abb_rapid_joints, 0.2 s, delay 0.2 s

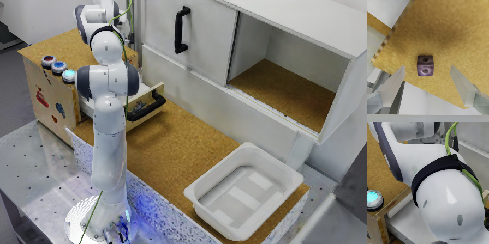R joints 129 -3 -78 -98 -4 115 57, 408 480 285, 22 24 -95, -67 74 3, 78. Camera -639 -867 1262, 59 48 -65, 67 -74 6
MoveAbsJ [129.2,-3.1,-77.7,-97.6,-4.5,114.6,56.6], vmax, fine, tool0;
g_MoveTo 78.2;

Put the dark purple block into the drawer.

MoveAbsJ [126.4,5.7,-79.4,-99.8,4.1,119.5,51.1], vmax, fine, tool0;
g_MoveTo 79.2;
